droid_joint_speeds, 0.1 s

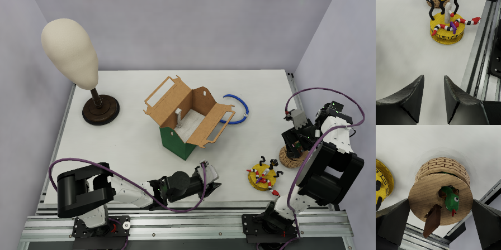R joints -33 93 68 -58 -18 -61, 266 -442 92, 27 20 -94, 50 -86 -3, 89. L joints -75 94 32 50 -7 -1, 135 -113 108, 37 -90 -21, -93 -38 -1, 30. Camera -154 3 952, 53 -1 -85, -1 -100 1

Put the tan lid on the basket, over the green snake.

[0.00, 0.02, -0.08, 0.10, 0.00, 0.00, 0.23, 0.00, 0.00, 0.00, 0.00, 0.00, 0.00, 0.69]
